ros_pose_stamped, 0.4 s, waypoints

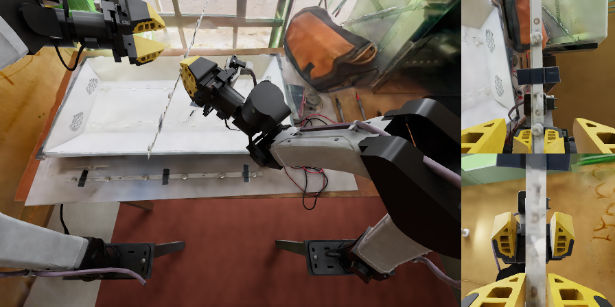R 369 82 266, 58 77 28, 5 31 -95, 14. L 430 138 293, 31 -90 -31, -6 -34 94, 49. Camera 56 -3 563, 39 -1 -92, -1 -100 0
right_pose: {position: {x: 0.3694, y: 0.0820, z: 0.2660}, orientation: {x: -0.555, y: 0.231, z: -0.196, w: 0.775}}
right_gripper: {position: 0.0135}
left_pose: {position: {x: 0.4300, y: 0.1384, z: 0.2927}, orientation: {x: 0.807, y: 0.064, z: 0.145, w: 0.569}}
left_gripper: {position: 0.0486}

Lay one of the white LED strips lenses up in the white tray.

right_pose: {position: {x: 0.3684, y: 0.0820, z: 0.2679}, orientation: {x: -0.553, y: 0.229, z: -0.192, w: 0.777}}
right_gripper: {position: 0.0000}
left_pose: {position: {x: 0.4275, y: 0.1051, z: 0.2772}, orientation: {x: 0.806, y: 0.066, z: 0.143, w: 0.571}}
left_gripper: {position: 0.0484}
